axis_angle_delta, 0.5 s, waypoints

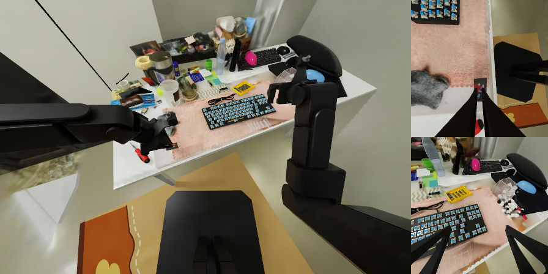R 601 -279 146, 82 -11 -56, -4 -99 13, 99. L 401 154 80, 11 -43 -90, -95 -32 4, 9. Base. Camera 219 26 447, 50 0 -86, -1 -100 0

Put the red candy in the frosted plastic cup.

right position: 0.0 0.0 0.0
left position: 18.3 3.1 5.2; rotation: 0.79 0.29 0.55 13.9; gripper: 0.0
base: 0.0 0.0 0.0
